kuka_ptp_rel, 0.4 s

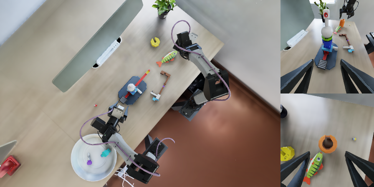R joints -29 95 62 -35 20 43, 293 -448 107, 14 -47 -87, -97 -24 -2, 85. L joints 5 96 57 -31 63 67, 342 100 160, 24 -87 -43, -97 -26 0, 63. Camera 240 50 1176, 7 -7 -100, -75 -66 0

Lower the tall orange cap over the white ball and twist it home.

R: PTP_REL {A1 -0.01, A2 0.05, A3 0.02, A4 -0.02, A5 -0.25, A6 -0.13}
R: GRIP(85.9)
L: PTP_REL {A1 0.00, A2 -0.01, A3 0.00, A4 -0.03, A5 -0.08, A6 0.00}
L: GRIP(62.5)
